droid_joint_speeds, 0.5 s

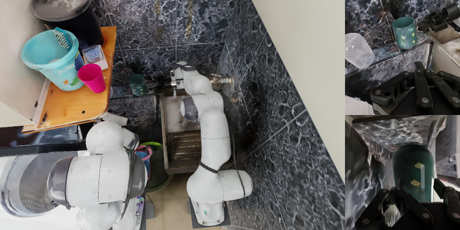R joints 0 61 7 -77 85 118 -136, 740 56 253, 20 93 -31, -98 21 0, 62. L joints 49 -20 -52 -166 -152 139 -19, 461 212 363, 86 -19 -48, -31 -93 -19, 1. Camera -83 -37 1313, 47 -3 -88, -9 -100 -1

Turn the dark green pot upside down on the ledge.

[0.04, -0.01, -0.05, 0.00, 0.04, -0.03, 0.00, 0.30, 0.00, 0.00, 0.00, 0.00, 0.00, 0.00, 0.00, 1.00]
